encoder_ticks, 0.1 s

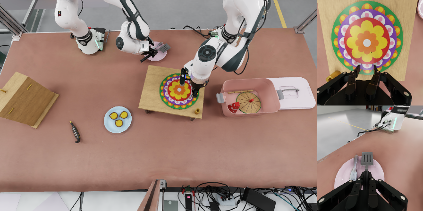R joints 93 19 -20 -140 105 141 -148, 74 -14 50, -41 55 -73, 81 59 0, 20. L joints -24 10 -10 -122 6 131 62, 473 224 186, 0 3 -100, -98 18 0, 50. Camera 869 35 1046, -34 -2 -94, 0 100 -2
3106,2268,1816,450,3239,3650,363,20,1771,2164,1939,663,2117,3535,2757,50

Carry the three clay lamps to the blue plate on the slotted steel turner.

3106,2263,1816,444,3239,3652,363,0,1771,2164,1939,663,2117,3535,2757,50
